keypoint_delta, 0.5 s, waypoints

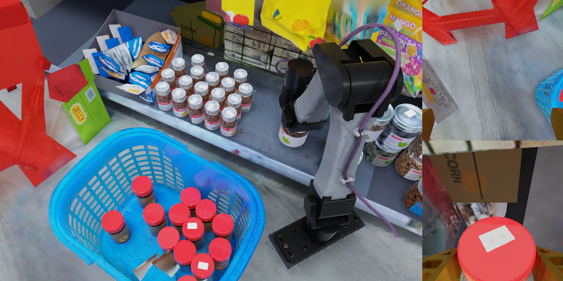R 336 614 632, 80 11 59, 9 -99 5, 50. L -472 412 209, -21 87 45, 91 1 42, 93. Camera 735, 0 82 57, 100 0 0

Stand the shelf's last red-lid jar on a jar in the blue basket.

R367453449434455568452524544 L500500500504500502496500498
